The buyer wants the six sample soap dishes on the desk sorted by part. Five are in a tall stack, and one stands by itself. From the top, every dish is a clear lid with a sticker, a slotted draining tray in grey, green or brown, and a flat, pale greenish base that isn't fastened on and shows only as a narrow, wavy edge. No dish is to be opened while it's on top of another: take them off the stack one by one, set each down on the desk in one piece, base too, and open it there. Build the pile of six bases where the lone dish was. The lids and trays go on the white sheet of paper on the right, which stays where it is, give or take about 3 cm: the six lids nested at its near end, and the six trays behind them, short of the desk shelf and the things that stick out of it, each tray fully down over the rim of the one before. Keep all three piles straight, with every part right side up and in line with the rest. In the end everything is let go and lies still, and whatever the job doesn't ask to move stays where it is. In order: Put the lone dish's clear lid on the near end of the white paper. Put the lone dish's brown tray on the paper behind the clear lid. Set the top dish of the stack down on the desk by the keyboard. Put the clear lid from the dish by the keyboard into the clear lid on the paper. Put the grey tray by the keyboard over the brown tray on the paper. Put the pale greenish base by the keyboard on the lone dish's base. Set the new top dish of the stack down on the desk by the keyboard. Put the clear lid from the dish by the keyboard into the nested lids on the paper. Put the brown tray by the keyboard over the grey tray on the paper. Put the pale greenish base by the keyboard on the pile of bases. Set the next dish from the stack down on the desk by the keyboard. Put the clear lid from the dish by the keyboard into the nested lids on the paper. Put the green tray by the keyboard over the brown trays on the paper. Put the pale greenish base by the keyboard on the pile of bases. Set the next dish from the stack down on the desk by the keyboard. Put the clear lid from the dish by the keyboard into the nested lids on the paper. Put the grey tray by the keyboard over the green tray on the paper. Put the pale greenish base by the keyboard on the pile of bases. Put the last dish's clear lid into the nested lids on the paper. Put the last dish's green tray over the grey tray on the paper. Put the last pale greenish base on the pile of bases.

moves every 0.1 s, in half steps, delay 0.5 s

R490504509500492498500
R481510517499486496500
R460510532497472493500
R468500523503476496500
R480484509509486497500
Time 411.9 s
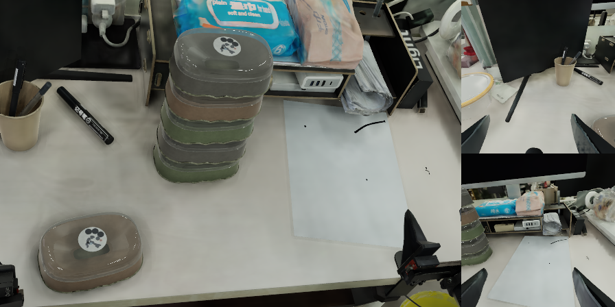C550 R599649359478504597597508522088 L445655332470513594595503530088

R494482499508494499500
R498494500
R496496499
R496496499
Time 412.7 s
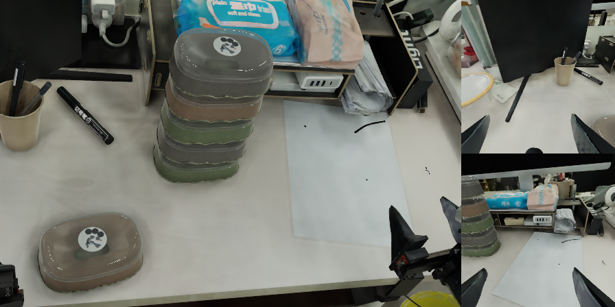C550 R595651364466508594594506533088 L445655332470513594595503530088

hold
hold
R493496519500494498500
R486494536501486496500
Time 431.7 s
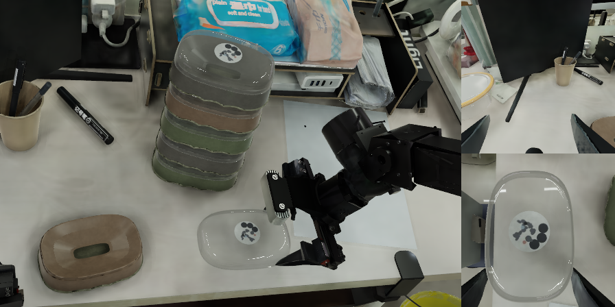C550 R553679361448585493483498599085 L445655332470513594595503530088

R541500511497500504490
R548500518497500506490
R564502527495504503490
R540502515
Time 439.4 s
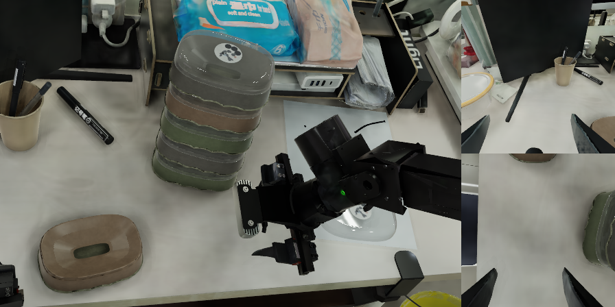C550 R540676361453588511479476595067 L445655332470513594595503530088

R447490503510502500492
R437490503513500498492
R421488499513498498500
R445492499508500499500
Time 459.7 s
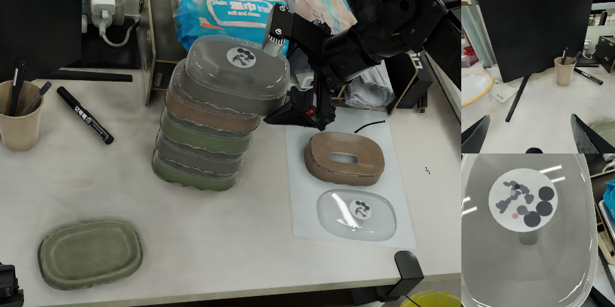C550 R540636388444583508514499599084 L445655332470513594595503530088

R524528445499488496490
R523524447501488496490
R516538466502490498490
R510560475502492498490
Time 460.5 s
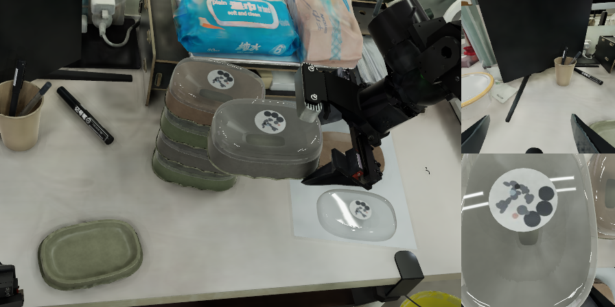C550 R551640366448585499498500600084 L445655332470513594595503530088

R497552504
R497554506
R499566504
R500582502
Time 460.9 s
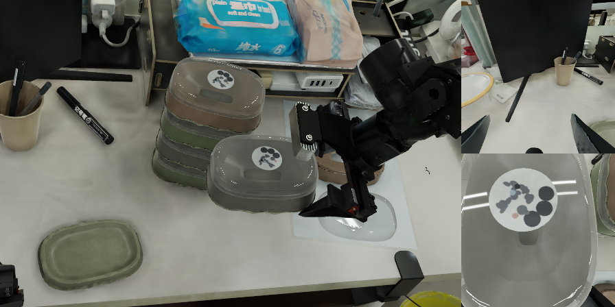C550 R552651363449586498496500600084 L445655332470513594595503530088

R499554504
R497552506
R499564504
R500580500
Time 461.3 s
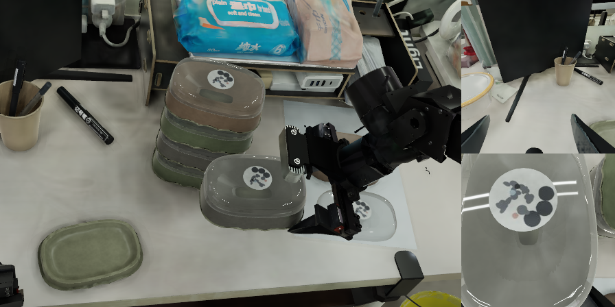C550 R551662363448585499496499600084 L445655332470513594595503530088

R500572502
R499564506
R499546504
R500530502
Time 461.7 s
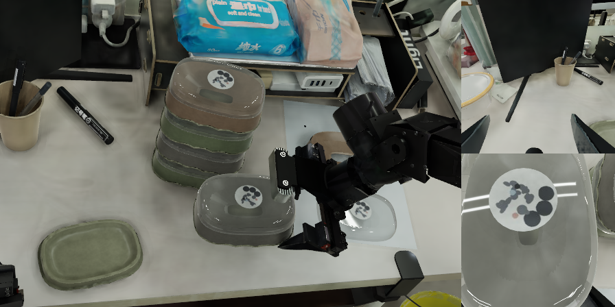C550 R551673363448585499496499600084 L445655332470513594595503530088

R502514502
R502510498
R503508496
R503508496
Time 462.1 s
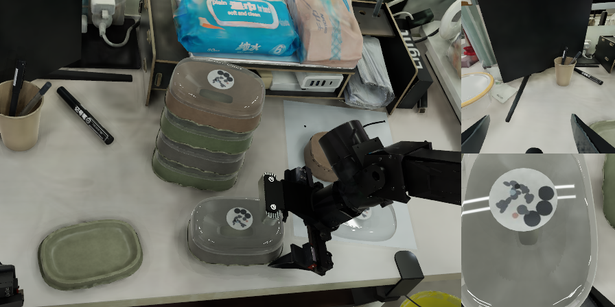C550 R551686363448586498496499600084 L445655332470513594595503530088

R503508496498500500514
R505506497498500500506
R503504496
R503504496
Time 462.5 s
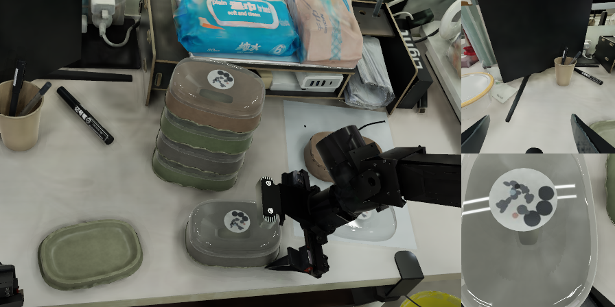C550 R551688364448585499496498600084 L445655332470513594595503530088

hold
hold
R504502499
R510502500
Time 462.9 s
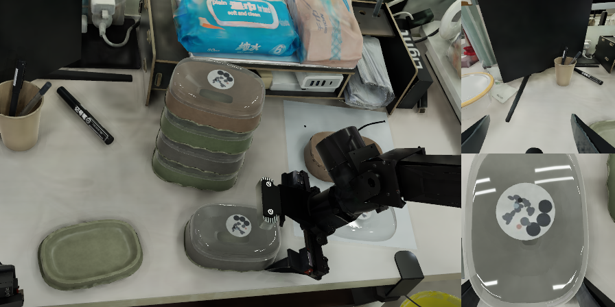C550 R551689364448585499496499600087 L445655332470513594595503530088

R508486499
R504470499
R486454502500498500500
R467448502501498504500
R474468498
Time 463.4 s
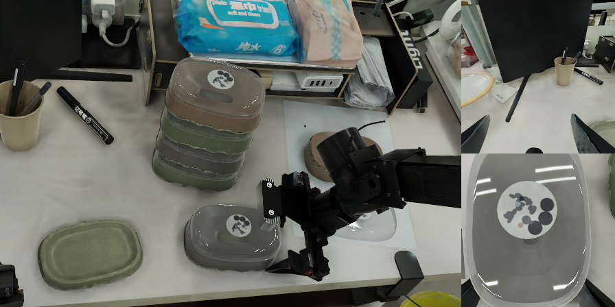C550 R551689363447585499496499600087 L445655332470513594595503530088

R490486496
R500496500
R500496500
R500494500
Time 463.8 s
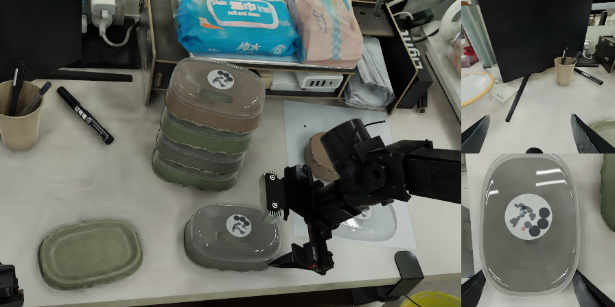C550 R549683364446584498494498600087 L445655332470513594595503530088

R500496500
R500496502
hold
hold
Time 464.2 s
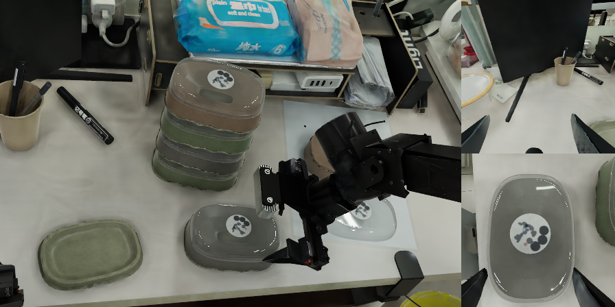C550 R548681363446584498494499600087 L445655332470513594595503530088

hold
hold
R500500500500500500487
R500500500500500500487
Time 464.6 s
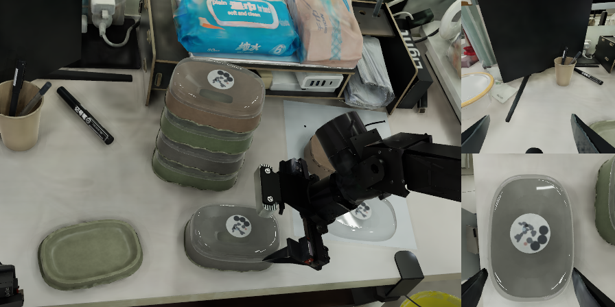C550 R548681363446584498494499600087 L445655332470513594595503530088

R500500500500500500491
R500500500500500500491
R500500500500500500491
R500494500
R500490500
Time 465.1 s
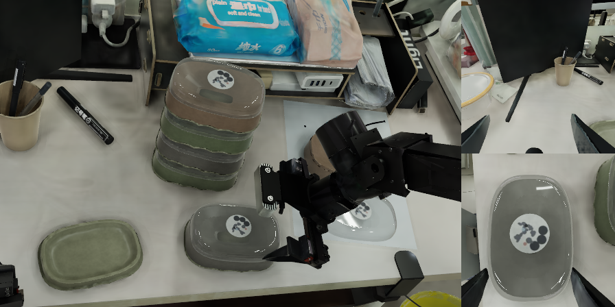C550 R548681363446584498494499600084 L445655332470513594595503530088

R500482500
R500476500
R512472502
R523472506
R547486512
R564498519
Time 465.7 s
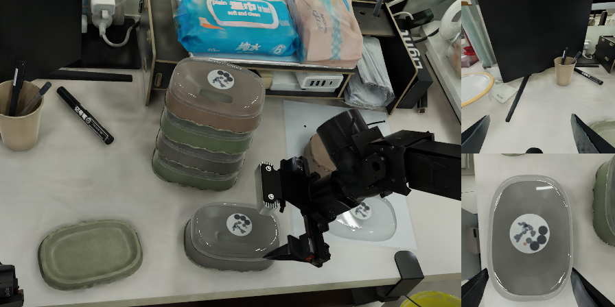C550 R548680363446584498494499600084 L445655332470513594595503530088

R558504516500498498490
R556504514
R562504515500498500490
R566504517
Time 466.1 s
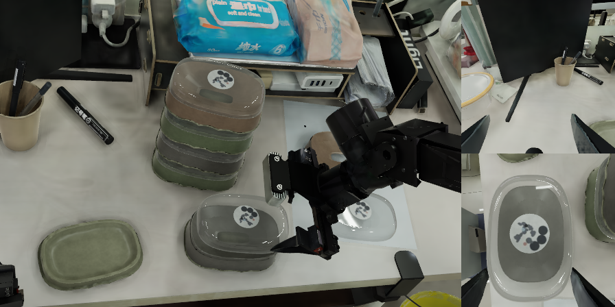C550 R551675364446584498495499600084 L445655332470513594595503530088

R568506520
R568506520
R566508517500498500490
R566508517
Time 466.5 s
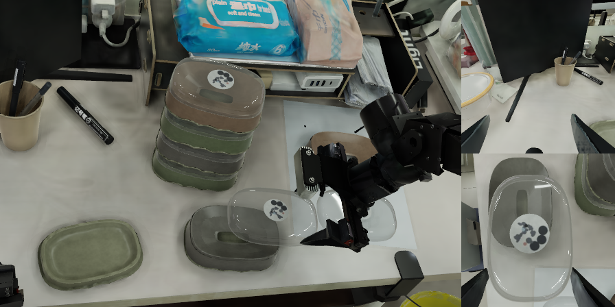C550 R562675368446584499497499600084 L445655332470513594595503530088

R568508518
R566508517
R558510514
R549512510498498502490
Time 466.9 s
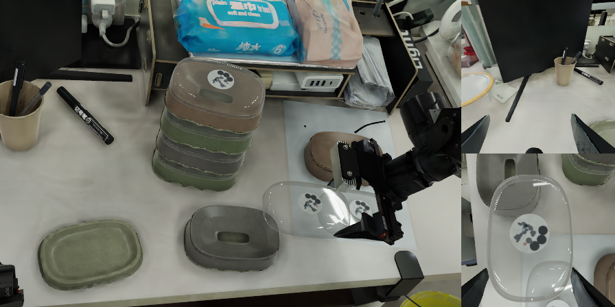C550 R576675373446584500498499600084 L445655332470513594595503530088

R539512507
R530510503
R520508501
R514512500
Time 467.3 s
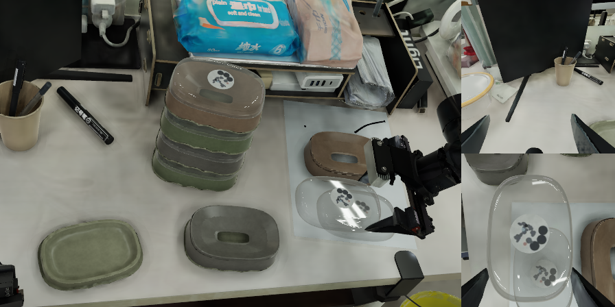C550 R589676378447585501499498600084 L445655332470513594595503530088

R510514500
R508516499
R508514501
R510514502
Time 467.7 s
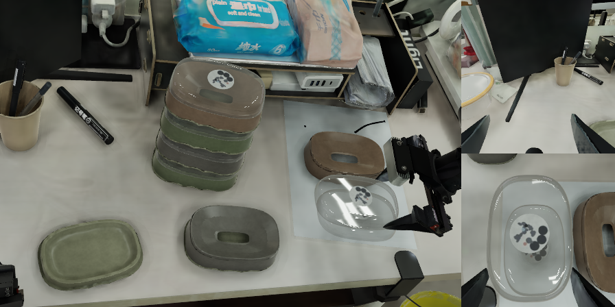C550 R597677381447585502499497600084 L445655332470513594595503530088

R510514502
R506512501
R500508500
R498504500
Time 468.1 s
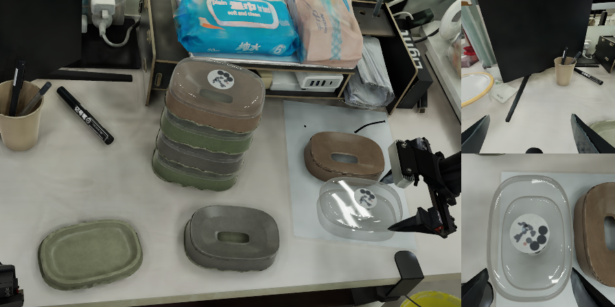C550 R599679381446584501499498600084 L445655332470513594595503530088

R498504498
R498504498
R498504498
hold
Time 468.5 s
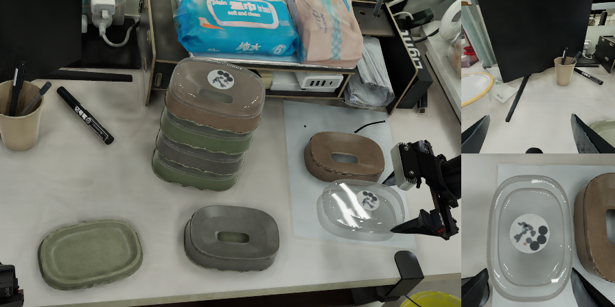C550 R601681382446584501499498600084 L445655332470513594595503530088

hold
hold
R500506498
R500512498
R500512500500502498490
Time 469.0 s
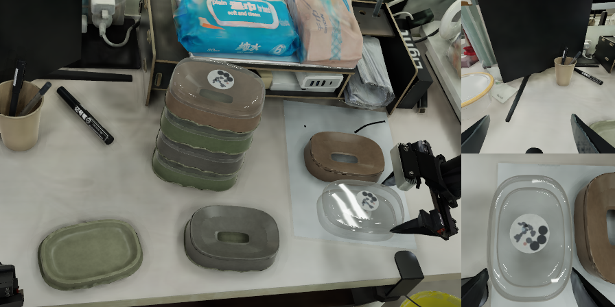C550 R601681382446584501498498600084 L445655332470513594595503530088

R500514500
R500516500
R502516500
R502510500498502500514
R502504500498502500506
hold
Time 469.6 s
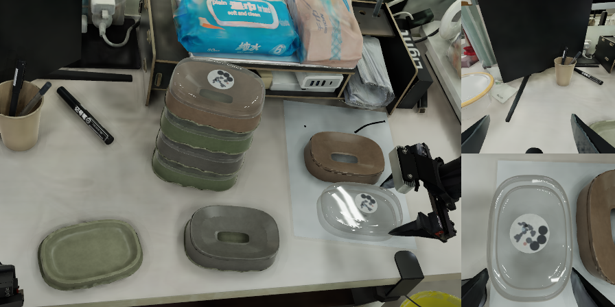C550 R601683382446584501498498600084 L445655332470513594595503530088

hold
hold
hold
hold
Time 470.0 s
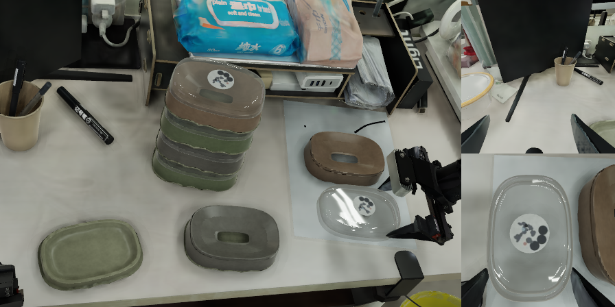C550 R601685382446584501499498600087 L445655332470513594595503530088

hold
hold
hold
R508484499
R516468499
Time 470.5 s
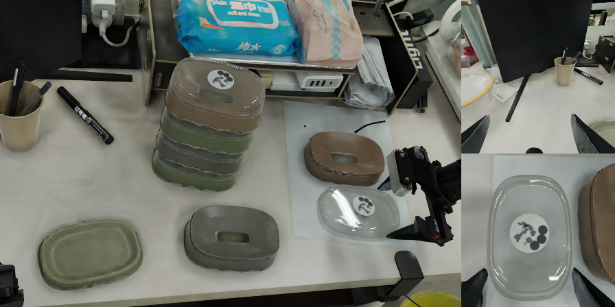C550 R601685382446584501499498600087 L445655332470513594595503530088

R509462497502498498500
R497462495
R465472490509498495495
R440482484514500492495
R445490489512500492500
R450492494514502492493
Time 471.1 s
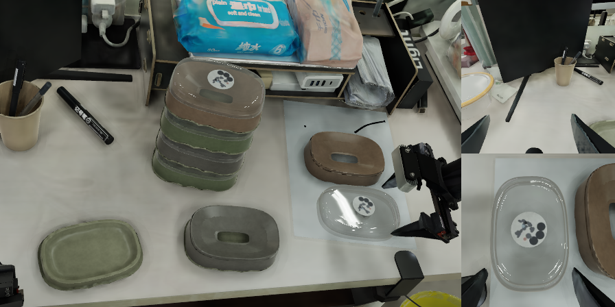C550 R603682382446584501500499600087 L445655332470513594595503530088

R444494493516504491493
R433490489518504489500
R456494498514504492500
R460494499514504492493
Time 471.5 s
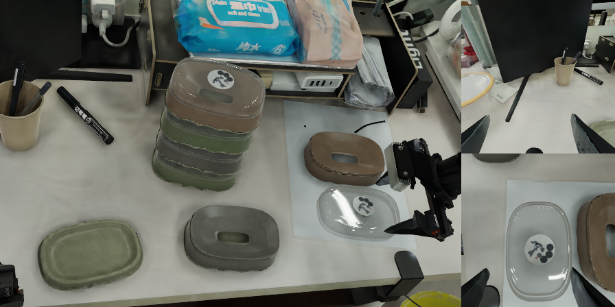C550 R595677379447585503498495600084 L445655332470513594595503530088

R448494495514504492493
R429488490517502493500
R456492498513504494500
R460492499515506493493
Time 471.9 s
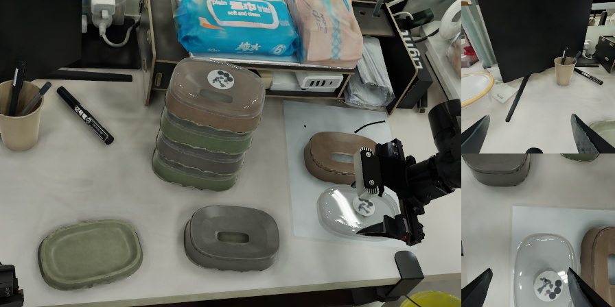C550 R583676375451587510497487599077 L445655332470513594595503530088

R448492497518506491493
R428488492519504493500
R455490500515506496500
R457492501515506494493
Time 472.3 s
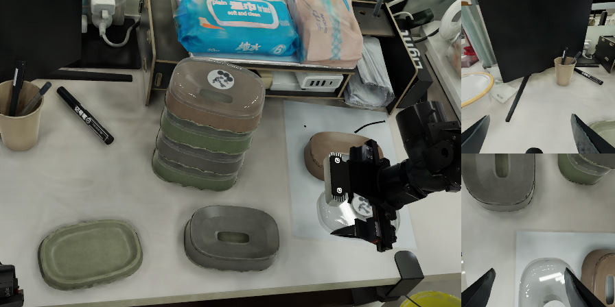C550 R573675373454588515496481598071 L445655332470513594595503530088

R445492499517506493493
R432492494519504493500
R455492502515504496500
R464496508514506498494
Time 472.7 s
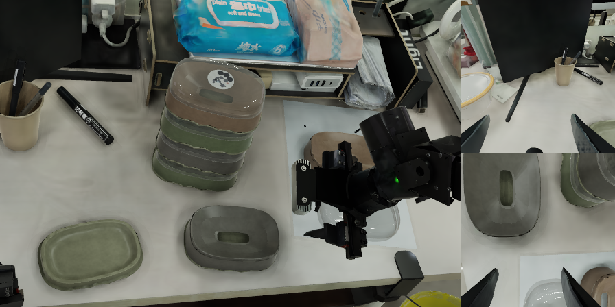C550 R562674370458588522496474597064 L445655332470513594595503530088

R464498506513504498494
R464500506513504498500
R470498507513504498500
R476496508513504498500
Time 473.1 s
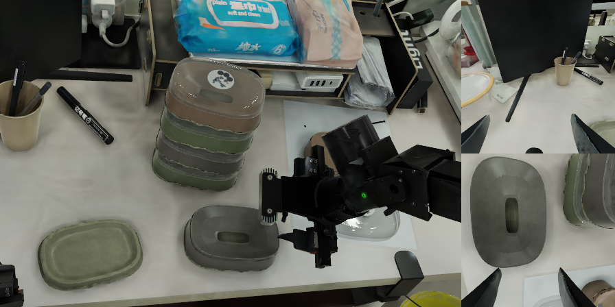C550 R552674367462588528495468594058 L445655332470513594595503530088

R480494509510504500500
R482494509510502502500
R482496509510502502500
R480496509510502500500
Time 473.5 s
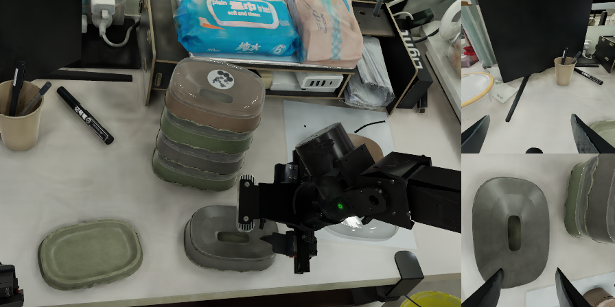C550 R546675366465588532495464593053 L445655332470513594595503530088

R482496509508504499500
R488492510508504501500
R494492511508504501500
R496492511506502501500
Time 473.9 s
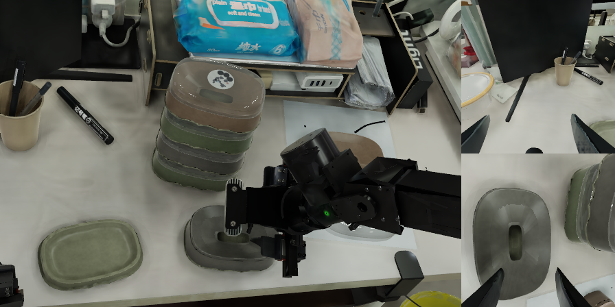C550 R543676365466587535495461592053 L445655332470513594595503530088

R496492511506502501500
R498492510506502501500
R498494510
R497494508
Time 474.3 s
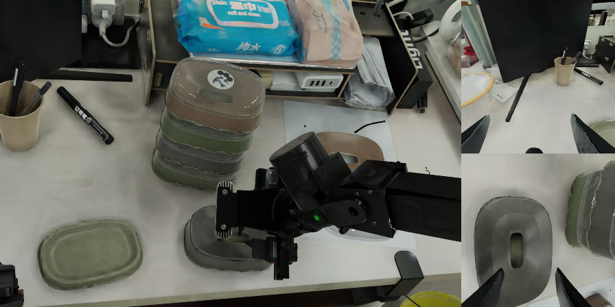C550 R541677365467587536495460591053 L445655332470513594595503530088

R497496506
R499498504
R500498502
hold
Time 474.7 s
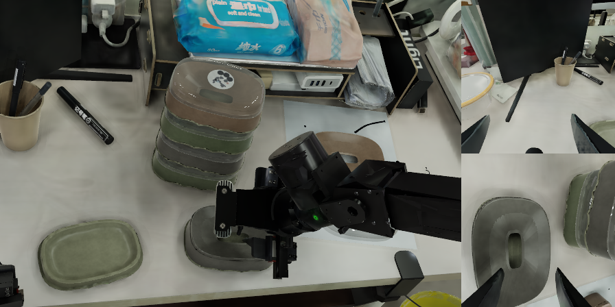C550 R541676365467587537495459591053 L445655332470513594595503530088

hold
R493512507
R483526513
R482538519
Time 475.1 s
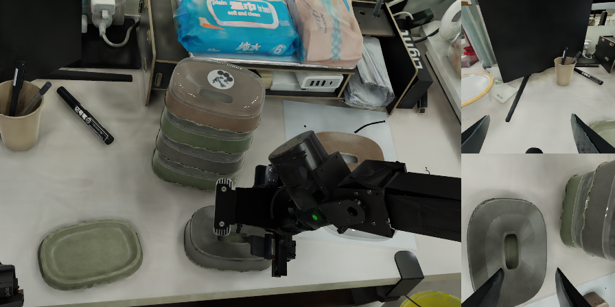C550 R540676366467586539495458590053 L445655332470513594595503530088

R484540522
R490536521
R495532519
R496518510
R498508502
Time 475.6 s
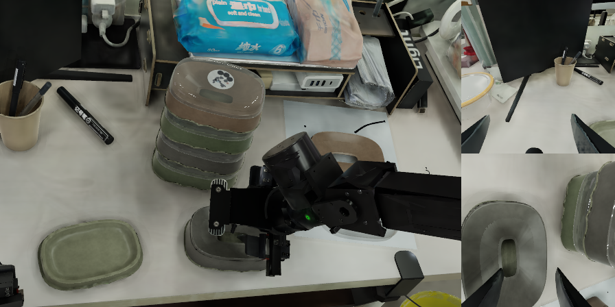C550 R538680368467586539495458591053 L445655332470513594595503530088

R498502498
R499504496
R501504496498496502474
R499504496498496502474
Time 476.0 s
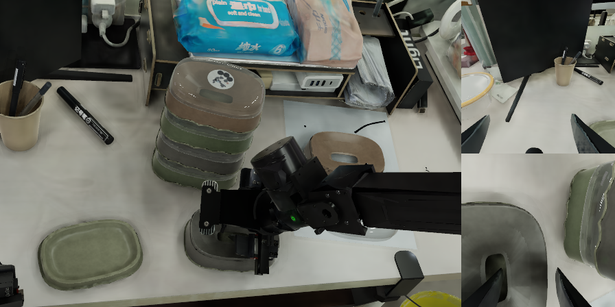C550 R537685371468586540497457590053 L445655332470513594595503530088

R500502498500498500486
R502502498500500500487
R502502498500500500487
hold
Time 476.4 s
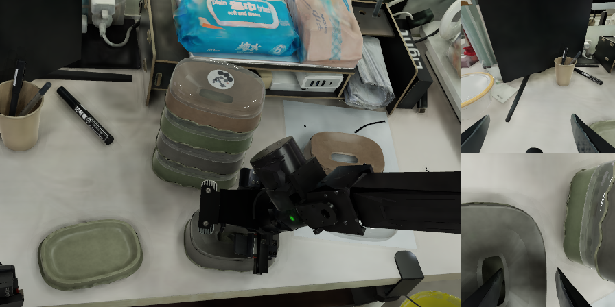C550 R537686372467586540497457590047 L445655332470513594595503530088

R502496498
R502492498
R502484498
R500476500
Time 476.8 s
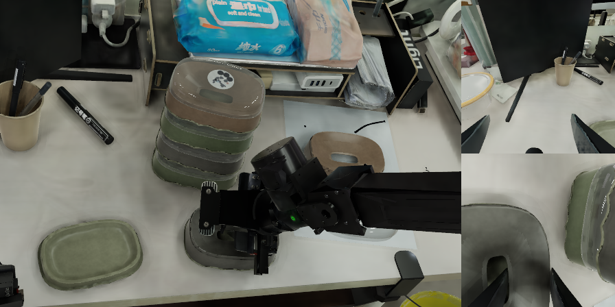C550 R537686371466586539496457590041 L445655332470513594595503530088

R498466502
R498460502
R515458509
R530458513
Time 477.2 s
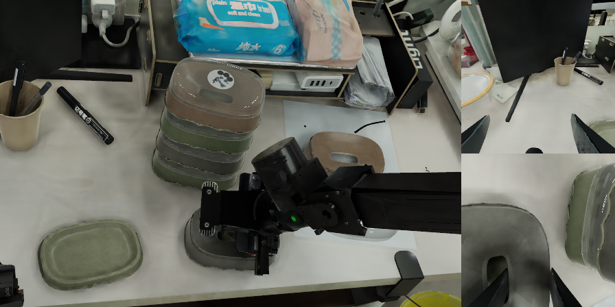C550 R537686371467586539496458590041 L445655332470513594595503530088

R549468523
R562480529500500500490
R570488528
R544494516
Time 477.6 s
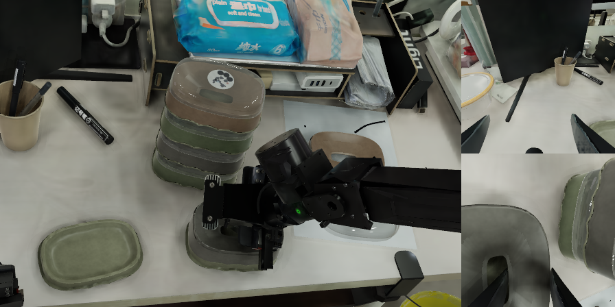C550 R538681371467586539495458590041 L445655332470513594595503530088

R541492519500498500490
R549490525
R565486535502502500490
R545490524
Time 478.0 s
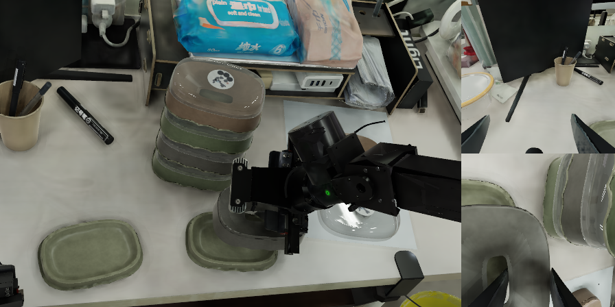C550 R550676377467586539497458591041 L445655332470513594595503530088

R540492527
R545490534
R557486548
R537490533
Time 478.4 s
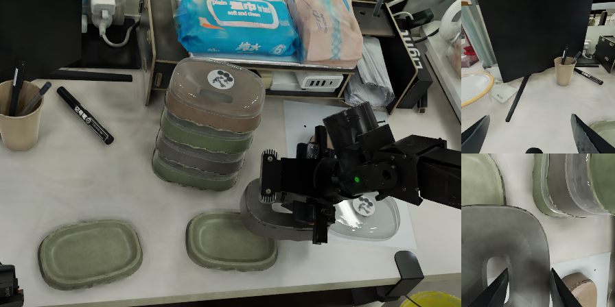C550 R560675382468586540499457590041 L445655332470513594595503530088

R533494534498498500490
R537494543
R548494551
R536494537
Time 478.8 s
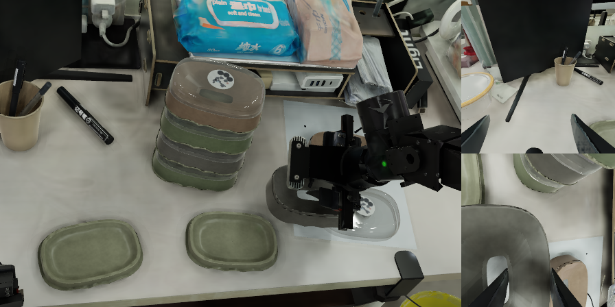C550 R568674387468586540499457590041 L445655332470513594595503530088

R526500529500498500490
R518504525
R520506526
R519502521
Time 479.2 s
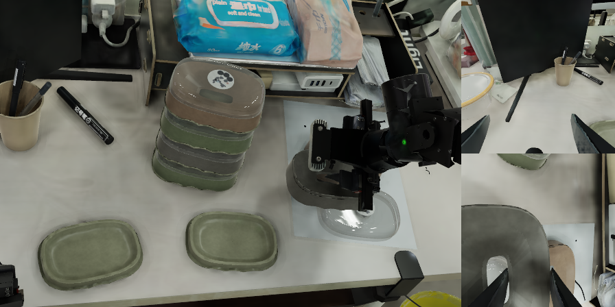C550 R576673396468586540499458591041 L445655332470513594595503530088

R513500518
R508500514
R506500511
R506500511
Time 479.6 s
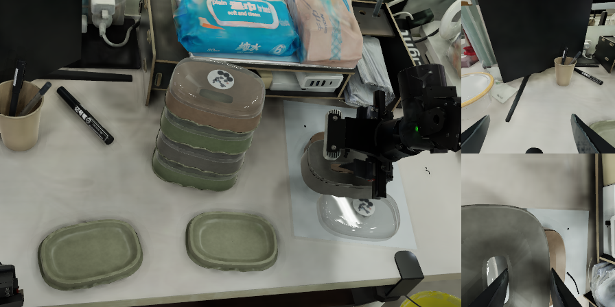C550 R583674402469586540499458591041 L445655332470513594595503530088

R506498511
R508498512
R503498509
R499498504
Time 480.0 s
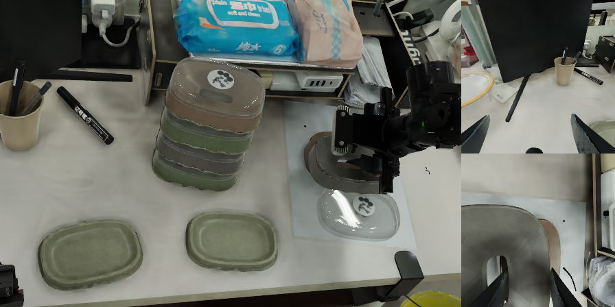C550 R585675405469586540499457590041 L445655332470513594595503530088

R496498499
R496496499
R496496499
R496496499
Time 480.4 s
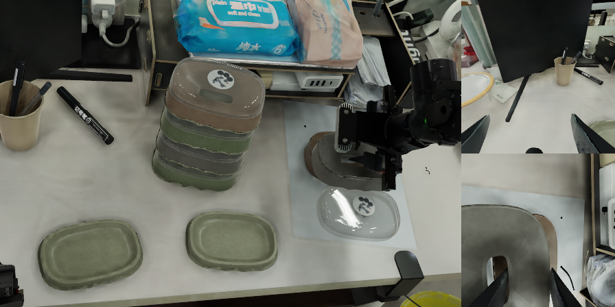C550 R587675407469586540499457590041 L445655332470513594595503530088

R498496502
hold
hold
hold
hold
